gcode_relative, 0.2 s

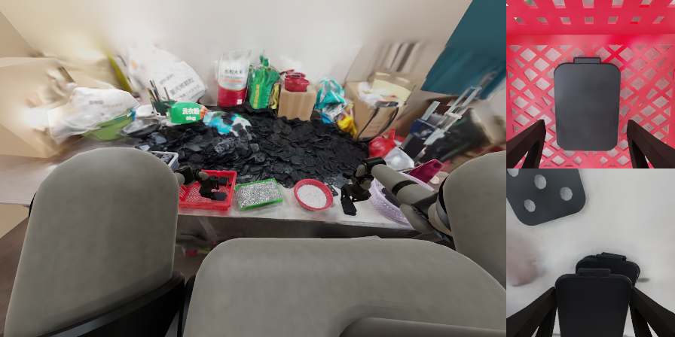R 456 -427 42, 0 2 -100, -1 -100 -2, 54. L 501 263 31, -1 -28 -96, -100 7 -1, 63. Base. Camera 64 58 677, 70 0 -72, 0 -100 0

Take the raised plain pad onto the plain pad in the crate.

T1 G91 G1 X10.4 Y22.1 Z43.0 A3.8 B-5.0 C4.0 S43.3
T2 G91 G1 X-1.2 Y-4.8 Z33.3 A-0.5 B0.1 C-0.2 S62.8
